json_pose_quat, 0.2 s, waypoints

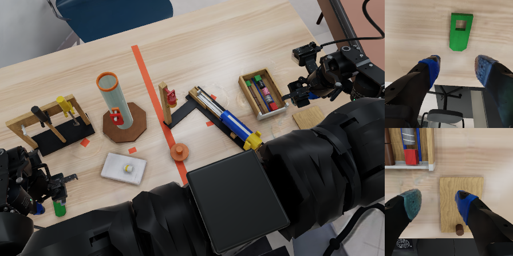R 235 -341 83, 20 -1 -98, -1 -100 1, 38. L 214 307 43, -17 2 -99, 2 -100 -3, 38. Camera -46 67 798, 39 -16 -91, -37 -93 0
{"right": {"position": [0.235, -0.341, 0.083], "rotation": [0.004, 0.995, -0.006, 0.099], "gripper": 0.038}, "left": {"position": [0.214, 0.307, 0.043], "rotation": [0.012, -0.996, -0.013, 0.083], "gripper": 0.038}}

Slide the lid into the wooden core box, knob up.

{"right": {"position": [0.206, -0.349, 0.081], "rotation": [0.004, 0.997, -0.007, 0.073]}, "left": {"gripper": 0.039}}
